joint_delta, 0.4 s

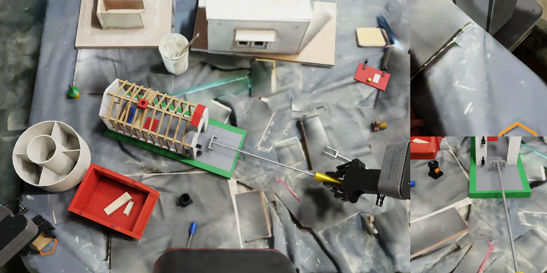R joints 2 80 -83 -89 -88 -85 106, 280 -263 59, 21 59 -78, 94 -34 0, 18. L joints 143 37 -12 97 59 47 -49, 156 362 16, -19 -19 -96, -71 70 0, 40. Camera 108 2 853, 32 1 -95, 0 -100 -1

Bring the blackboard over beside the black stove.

R463488511518533464413482 L473438479548475534476460
